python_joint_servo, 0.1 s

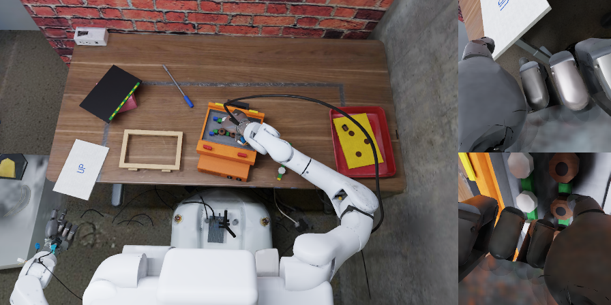R joints -15 -50 -61 -118 -50 -6 42, 519 -47 94, 7 -9 -99, -87 -50 -2, 26, tips -19 -138 247, -17 -173 247, -3 -137 150, 18 -140 143, 34 -152 127. L joints 110 14 -57 -107 -92 53 25, 204 607 41, 99 -10 -8, -9 -3 -100, 40, tips -48 142 239, -48 191 239, -19 146 142, 0 150 132, 19 159 122. Camera 29 -29 1306, 32 0 -95, 3 -100 1
right.servo_j([-0.270, -0.871, -1.068, -2.052, -0.868, -0.111, 0.740])
right.gripper.move(0.026)
right.move_thumb(-0.019, -0.138, 0.247)
right.move_index(-0.017, -0.173, 0.247)
right.move_middle(-0.003, -0.137, 0.150)
right.move_ring(0.018, -0.140, 0.143)
right.move_little(0.034, -0.152, 0.127)
left.servo_j([1.919, 0.247, -0.992, -1.867, -1.601, 0.918, 0.442])
left.gripper.move(0.040)
left.move_thumb(-0.048, 0.142, 0.239)
left.move_index(-0.048, 0.191, 0.239)
left.move_middle(-0.019, 0.146, 0.142)
left.move_ring(0.000, 0.150, 0.132)
left.move_little(0.019, 0.159, 0.122)

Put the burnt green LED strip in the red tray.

right.servo_j([-0.265, -0.851, -1.075, -2.043, -0.875, -0.115, 0.748])
right.gripper.move(0.012)
left.gripper.move(0.039)
